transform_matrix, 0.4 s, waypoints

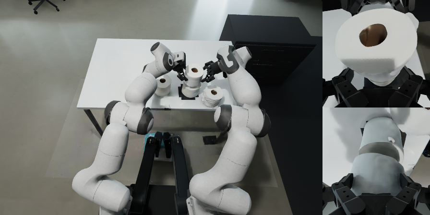R 748 -256 185, 12 64 -76, -99 4 -12, 84. L 749 -154 190, 10 -65 -75, -99 -1 -13, 85. Camera -109 13 1096, 54 0 -84, 3 -100 2
right matrix: 0.045 -0.992 0.120 0.748 -0.764 0.043 0.644 -0.256 -0.644 -0.121 -0.755 0.185; gripper: 0.084
left matrix: -0.078 -0.992 0.099 0.749 -0.758 -0.005 -0.652 -0.154 0.647 -0.126 -0.752 0.190; gripper: 0.085

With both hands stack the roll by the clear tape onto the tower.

right matrix: 0.056 -0.994 0.090 0.748 -0.771 0.014 0.637 -0.244 -0.635 -0.105 -0.765 0.181; gripper: 0.085
left matrix: -0.075 -0.994 0.077 0.749 -0.766 0.008 -0.643 -0.174 0.639 -0.108 -0.762 0.180
